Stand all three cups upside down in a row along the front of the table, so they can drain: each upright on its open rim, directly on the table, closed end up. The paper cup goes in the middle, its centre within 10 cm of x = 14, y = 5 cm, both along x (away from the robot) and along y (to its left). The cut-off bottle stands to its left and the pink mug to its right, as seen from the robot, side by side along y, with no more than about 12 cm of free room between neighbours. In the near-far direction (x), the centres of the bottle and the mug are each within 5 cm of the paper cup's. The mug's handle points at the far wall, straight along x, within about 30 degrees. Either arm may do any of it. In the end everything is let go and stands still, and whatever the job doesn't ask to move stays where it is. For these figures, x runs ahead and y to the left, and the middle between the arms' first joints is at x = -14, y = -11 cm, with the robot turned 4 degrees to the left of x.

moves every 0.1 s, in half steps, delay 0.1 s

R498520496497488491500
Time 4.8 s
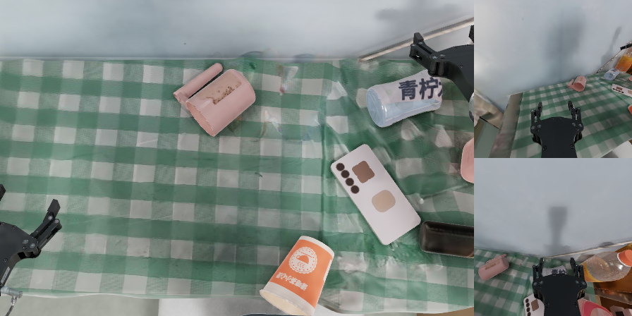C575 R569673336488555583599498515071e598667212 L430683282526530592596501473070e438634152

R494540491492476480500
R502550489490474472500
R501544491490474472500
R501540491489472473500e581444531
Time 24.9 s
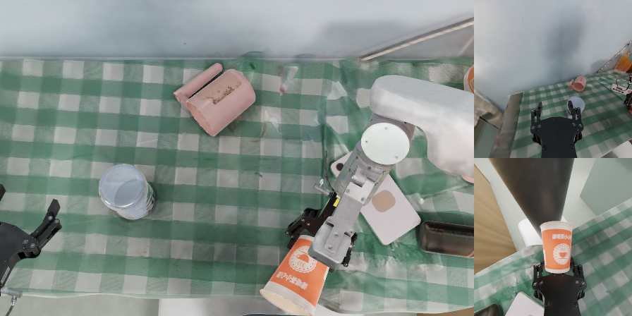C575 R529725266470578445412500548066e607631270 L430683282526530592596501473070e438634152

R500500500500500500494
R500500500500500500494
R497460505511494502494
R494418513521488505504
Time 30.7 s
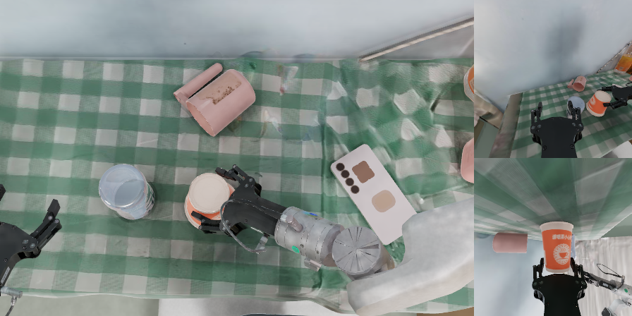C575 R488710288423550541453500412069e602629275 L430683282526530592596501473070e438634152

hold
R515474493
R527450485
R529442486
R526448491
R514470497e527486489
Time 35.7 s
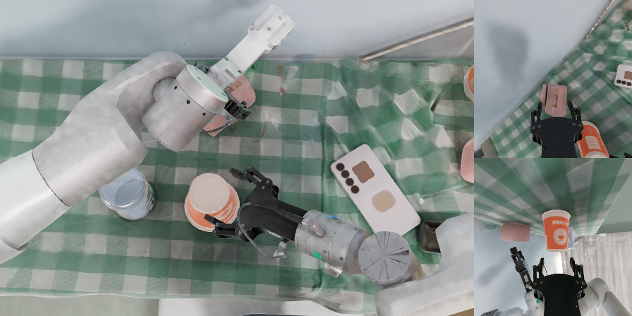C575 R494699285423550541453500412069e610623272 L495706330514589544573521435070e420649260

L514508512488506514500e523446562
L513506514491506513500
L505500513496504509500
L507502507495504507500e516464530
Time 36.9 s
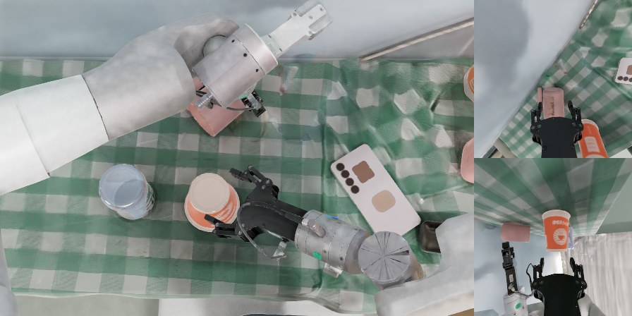C575 R494699285423550541453500412069e610623272 L501710332503595530564521426070e431632278

hold
hold
hold
L498522511
L498540518
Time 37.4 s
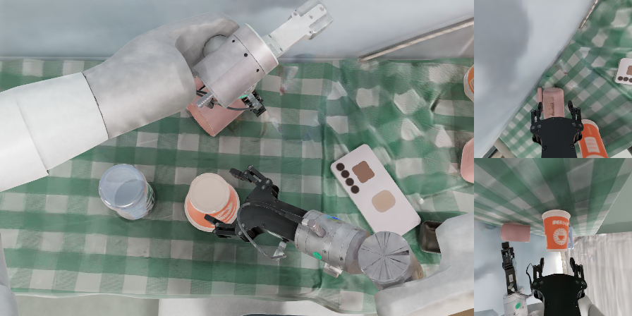C575 R494699285423550541453500412069e610623272 L501711333503595530564521426070e431631278

L495536511
L496528502e513476514
L496524502e510468517
L492520509
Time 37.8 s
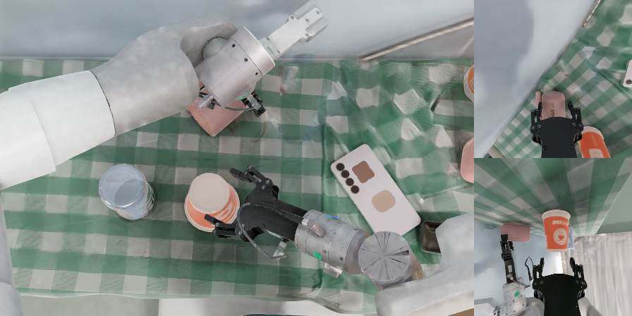C575 R494699285423550541453500412069e610623272 L501717334504596529565520426070e433630279

L493520507
L496518502
L497516501e510482510
L499510497497500501460e509480508
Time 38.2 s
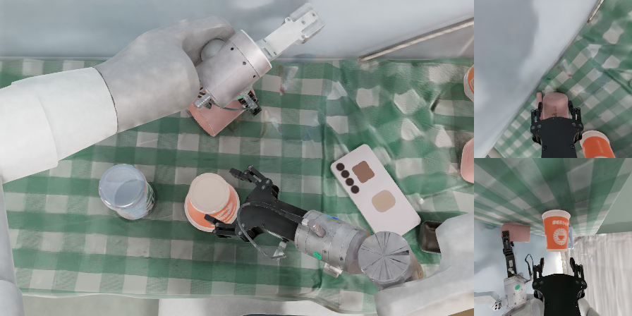C575 R494699285423550541453500412069e610623272 L500721336503595530564521426070e434628281

L497500501499500502460
L499498502500500500460
L500500500500500500460
L499500502500500500460
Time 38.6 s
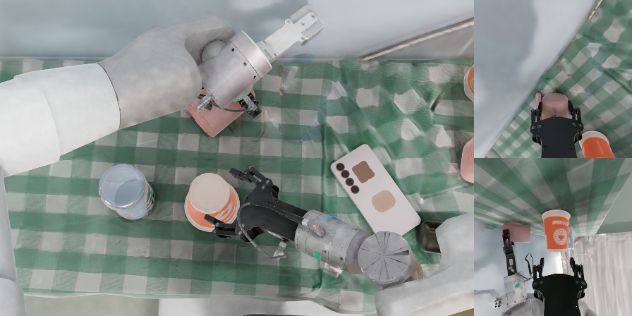C575 R494699285423550541453500412069e610623272 L500722335503596529564520426069e435626282

L499482502500506500490
L499464502500512500490
L499470504502508501490
L498488503
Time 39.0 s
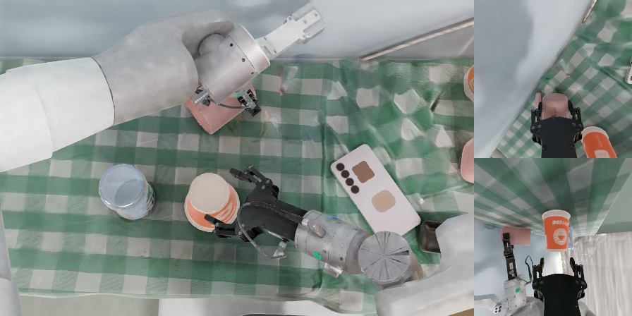C575 R494699285423550541453500412069e610623272 L500718336504596529561520423069e434624282

hold
hold
hold
L500494486500516500490
L501488474500530500490
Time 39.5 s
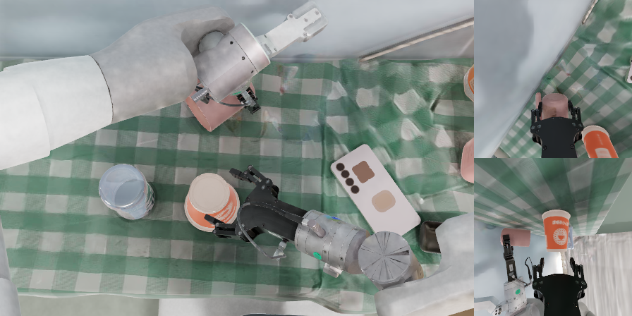C575 R494699285423550541453500412069e610623272 L500717335505596529558521422069e434622282

L498490472500536500490
L496494471500536500490
L495496472500536500490e486450503
L497496473500536500490e491452503
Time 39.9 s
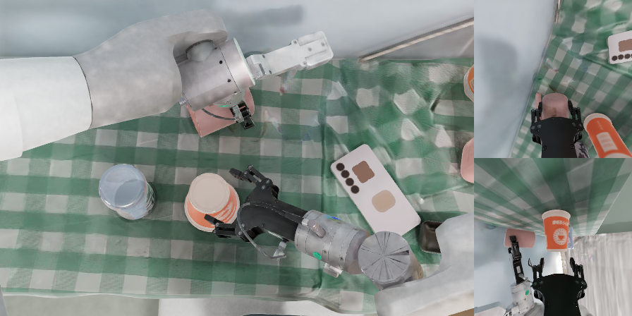C575 R494699285423550541453500412069e610623272 L500716329513596526537520409069e430616282

L493496478502538501490
L494500477502538501490
L494502477502536501490
L496502478500536500490
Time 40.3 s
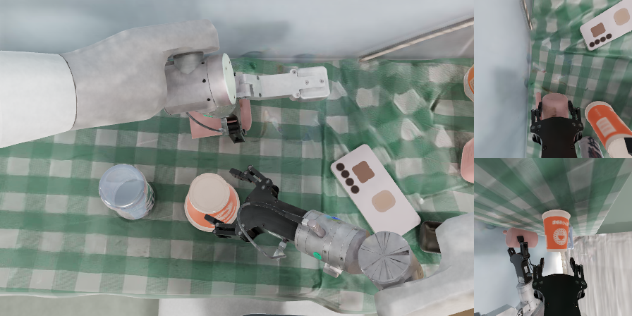C575 R494699285423550541453500412069e610623272 L500716324519595522511521403069e428608282

L496502481500536500490
L495504482502536501490
L496510488501536503490
L498514492499536502490e500506500
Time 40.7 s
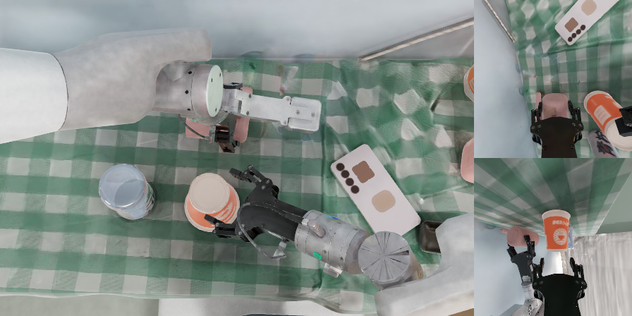C575 R494699285423550541453500412069e610623272 L500716320525595517485521403069e428604282

L497508501500522500490e492516497
L500510500498508499490
L503510499500510500490
L503512499500510500490
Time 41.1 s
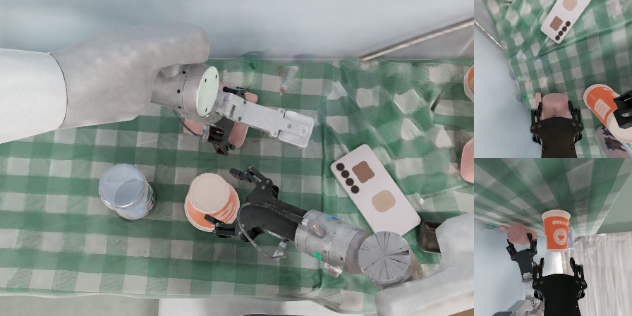C575 R494699285423550541453500412069e610623272 L500718319526596513471521407069e428605282

L498514499
L498514499e492522497
L499512497e491522496
L501508498
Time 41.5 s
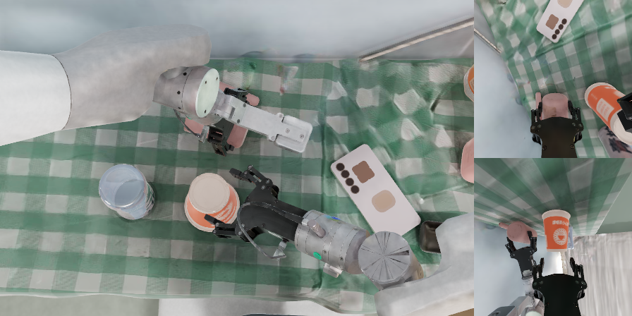C575 R494699285423550541453500412069e610623272 L499720319526596512467521408069e428606282

hold
hold
hold
hold
L500500500500500500514
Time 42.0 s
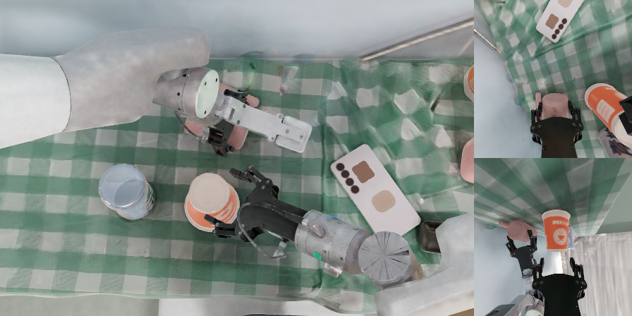C575 R494699285423550541453500412069e610623272 L499721319527596512468520408069e428608282

hold
hold
hold
hold
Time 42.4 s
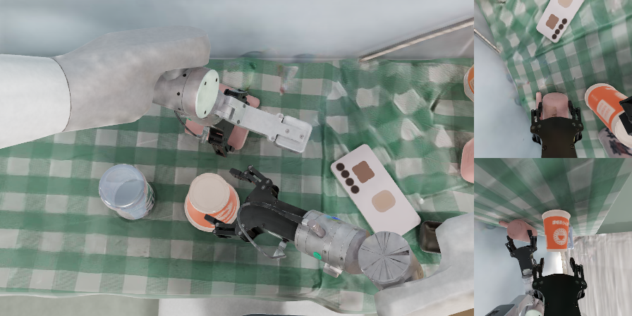C575 R494699285423550541453500412069e610623272 L500721319527596512468520408069e428608282

hold
R527492492
R557484484 L500500500502500501500
R554488491
R555486494e558482455 L501500498502500504500
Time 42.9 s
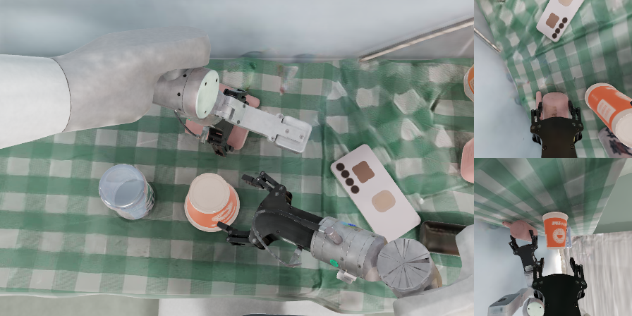C575 R499698282423550540454500411069e615621269 L499721319526596512468521408069e428608282

R561482489e569480438 L500500500503498509500
R578484486 L503500499503500509500
R554492491 L503500499503500507500
R554488496 L500500500504498508500
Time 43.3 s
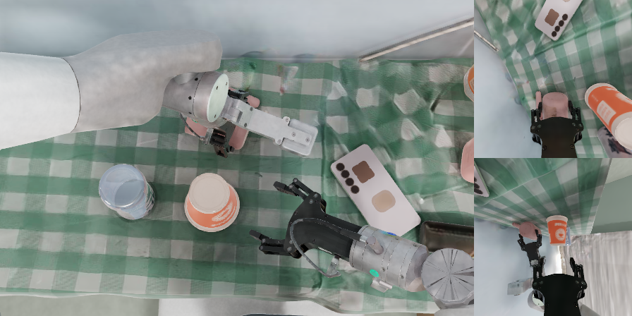C575 R511695279423550540454500411069e627616258 L499721319522597514467521408069e430608283

R561482489e557474418 L498500499504496512500e512506504
R576480489e564470393 L500500500505498513500e517508507
R557490495 L504500498504498508500
R555490494 L502502497503498509500
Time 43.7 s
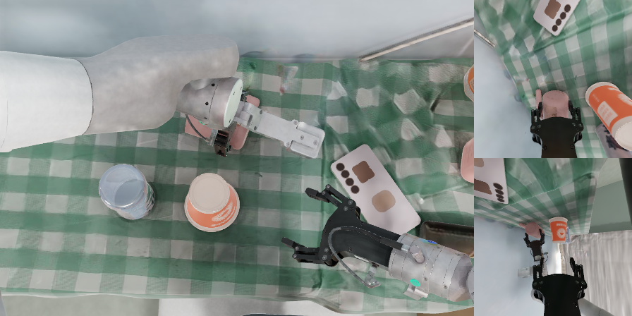C575 R522691276423550540454500411069e636611244 L499721320514597517468521408069e432608284

R562484484 L501502498504498512500
R577482487 L503502499504498512500
R554488499e520476414 L500502500503498509500
R554486499 L498502499503498509500
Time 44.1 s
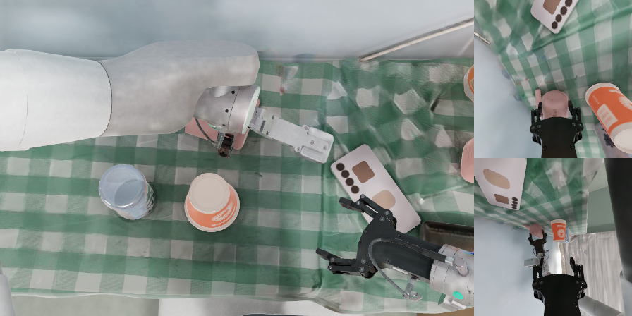C575 R531689272422550539455499411069e642605230 L499721319508598519468521408069e436608285

R563486483 L497502501504496512500
R570488487 L498502499504498512500
R566486492 L500502500503498509500
R563486493 L498502499503498509500
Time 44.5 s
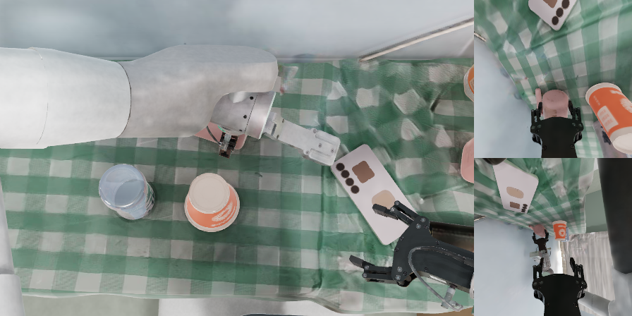C575 R542686269423550539455499411069e643600213 L499721320500598522468521408069e440609286

R547492498 L498502499503498507500
R525498505 L499502497501500503460
R508500503 L496502499499500502460
R505500503 L497502501499500502460
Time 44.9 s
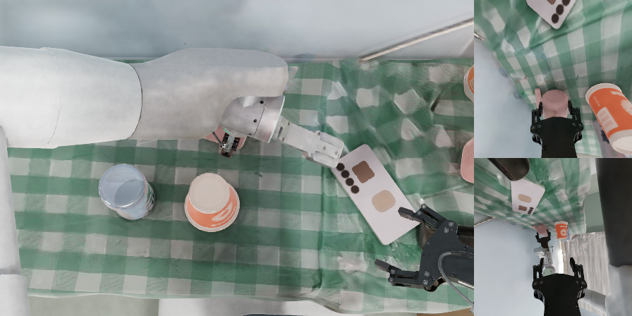C575 R550684268423550540454500411069e642595203 L499722319497597523467521408067e442609287

R505500503 L496502499502500501460
R505500503 L496502499502498501460
R503500502 L501486496499498497490
Re502494508 L506474495500496493490
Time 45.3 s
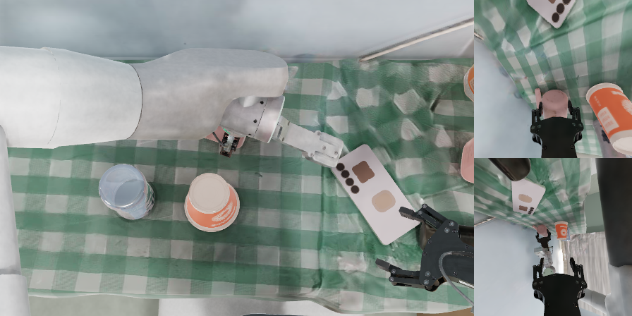C575 R550684268423550540454500411069e642595203 L499721319496597523468521408067e442609287

Re500494510 L508466498501496491490
R499504494 L508470503503498492490
L505474503502498494490
L506480502502498494490
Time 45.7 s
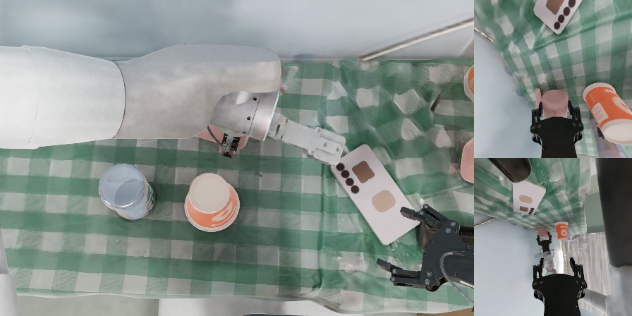C575 R550684268424550540453500412069e642595203 L500717318501597523470522407067e438607286

L505482503
L505482503502498497490
L505482503502498497490
L506482502502498494490
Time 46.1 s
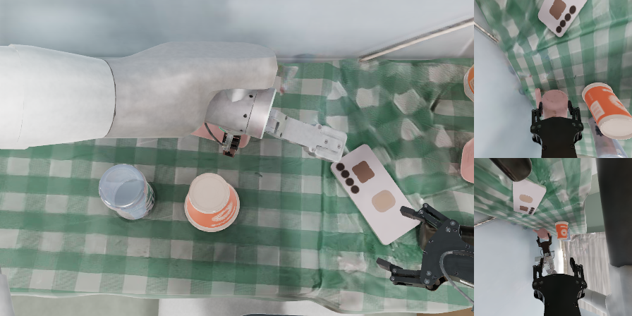C575 R550684268423550540453500412069e642595204 L500714318503597523472523407067e437606285

L503486502
L502490504e502488501
L504494505e506490502
L502496504
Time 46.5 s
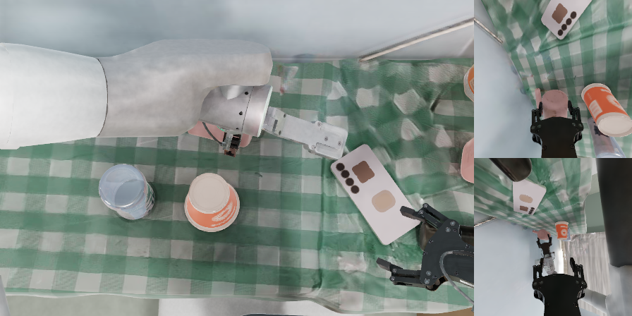C575 R550684268423550541453500412069e642595204 L501712318505597523474523406067e435605285

L502498504
L502498504
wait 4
L525486488501496488490
L550474474503490475490
L548478470500490476490
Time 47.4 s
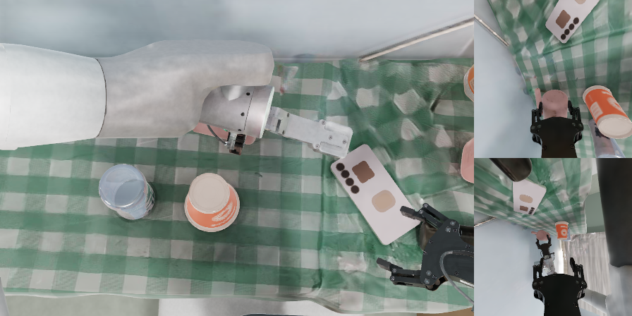C575 R550684269423550541453500412069e642595204 L504710318510596526477527407067e434605284

L547484464498490474490
L555480463502488470490
L538490466499492477490
L533492462497492476490
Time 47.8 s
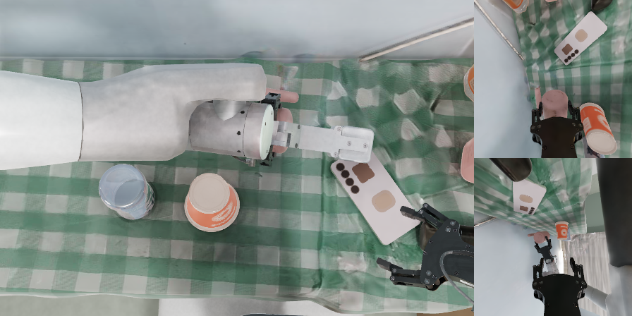C575 R550684269423550541453500412069e642595204 L514706312525593528489532406067e427613281

L543486459500488468490e467542477
L541490443499488463490e459550467
L532492439501488464490
L519498440498486464490
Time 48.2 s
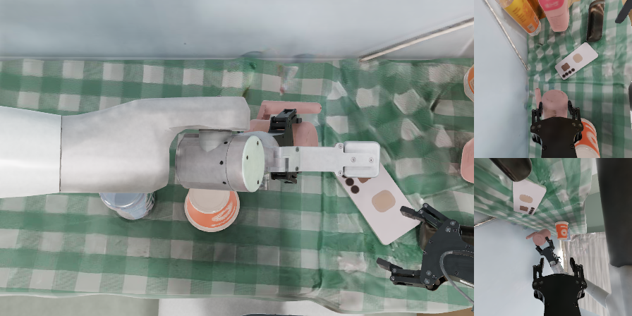C575 R550684269423550541453500412069e642595204 L523702305543584533504535406067e421621276

L516500438498486464490
L507504444499486463490
L505506443499486463490
L495514448498486467490
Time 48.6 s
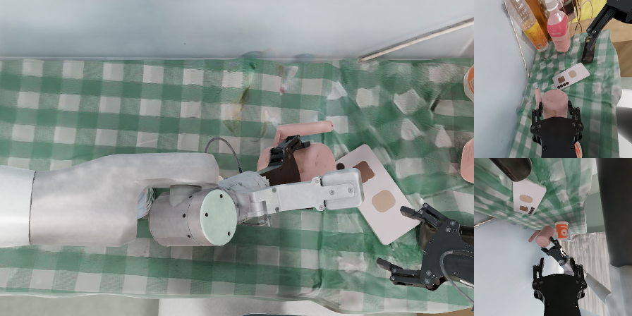C575 R550684269423550541453500412069e642595204 L526701295561569540523533408067e412630266

L495516448497488466490
L490518454498486464490e468538437
L488522458499486466490e474538439
L486528464498486467490
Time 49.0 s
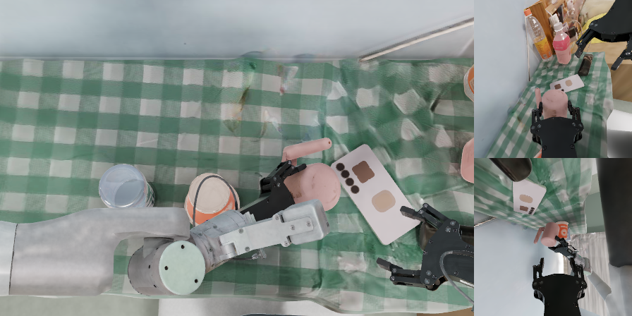C575 R550684269423550541453500412069e642595204 L526701287573550547539526412066e406637256

L485530468497486466490
L489532478498486467490
L491536482498486467490
L497534486499486466490
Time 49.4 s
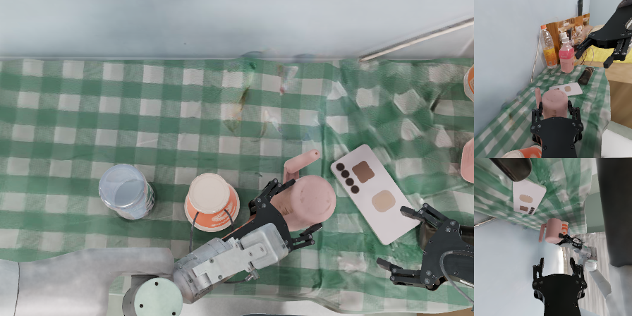C575 R550684269423550541453500412069e642595204 L525704283578530555553515417066e405644248

L498534489500488468490
L500524493498492482490e517534475
L499518497499494487490e513526477
L499512497500496486490
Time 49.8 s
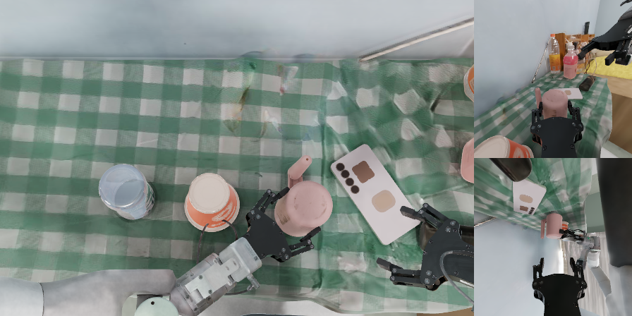C575 R550684269423550541453500412069e642595204 L524709282578515561561505421066e410652244

L499518497499496487490
L499512497500496493490
L501510496
L501510496
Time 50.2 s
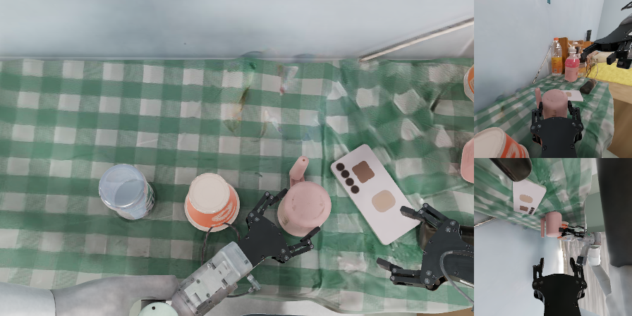C575 R550684269423550541453500412069e642595204 L524711282577509563563501423066e412656242

L501512498
L500506500
hold
hold
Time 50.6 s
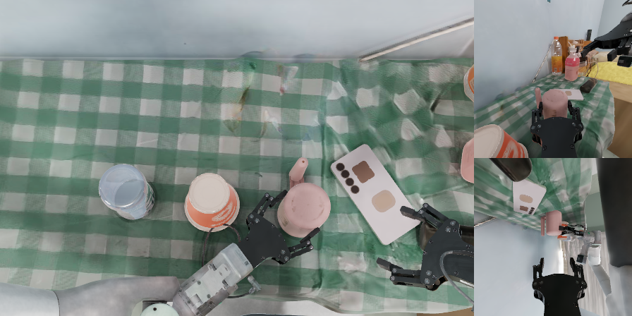C575 R550684269423550541453500412069e642595204 L524713282577509563563501423066e413656242

hold
L501500498498500499514
hold
hold
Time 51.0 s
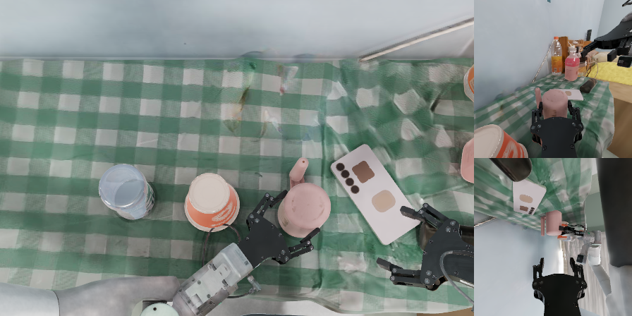C575 R550684269423550541453500412069e642595204 L524713282577509563563500423067e413656242

hold
hold
hold
L490498490
L480494484
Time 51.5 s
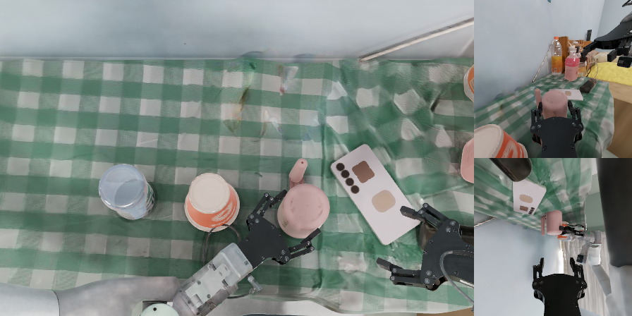C575 R550684269423550541453500412069e642595204 L524713282577509563563500423069e412656241

L463458472
L457424463
L451418462
L448430462e441442459
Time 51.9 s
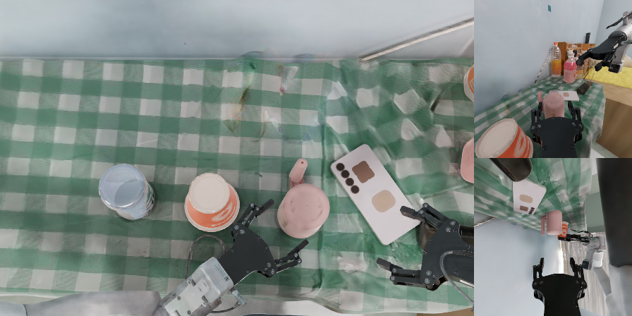C575 R550684269423550541453500412069e642595204 L517703276577509563563499423069e405650238

L467464477e466466469
L487490494
hold
hold
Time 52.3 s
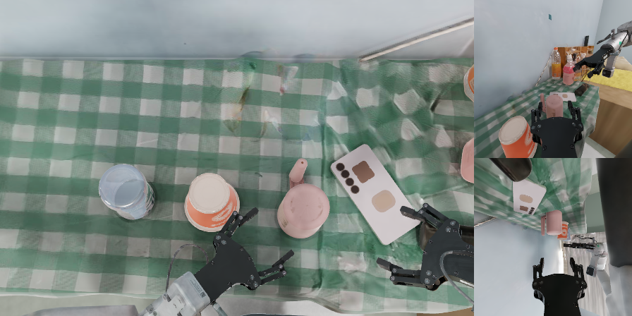C575 R550684269423550541453500412069e642595204 L512696272577509563563499423069e398643234

hold
hold
hold
hold
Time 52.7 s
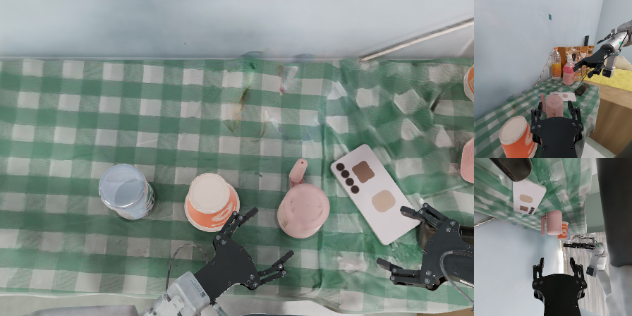C575 R550684269423550541453500412069e642595204 L512696272577509563563500423069e398643234

hold
hold
hold
hold
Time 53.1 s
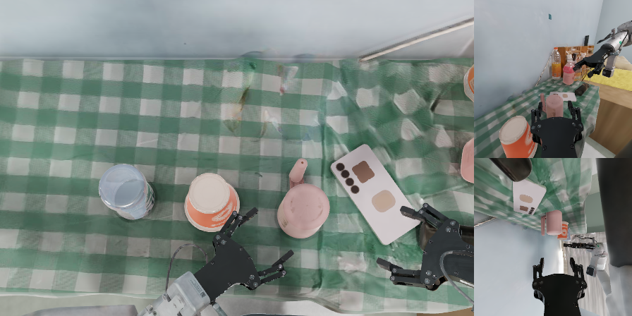C575 R550684269423550541453500412069e642595204 L512696272577509563563500423069e398643234

hold
hold
hold
hold
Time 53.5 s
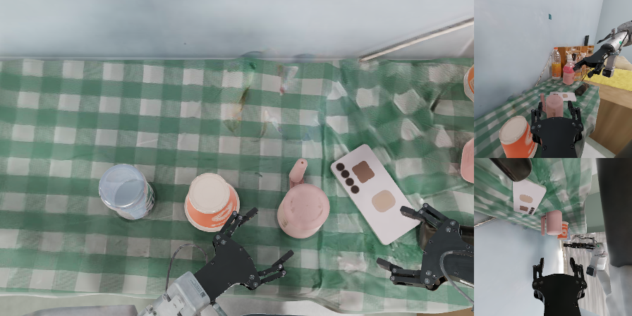C575 R550684269423550541453500412069e642595204 L512696272577509563563500423069e398643234

done
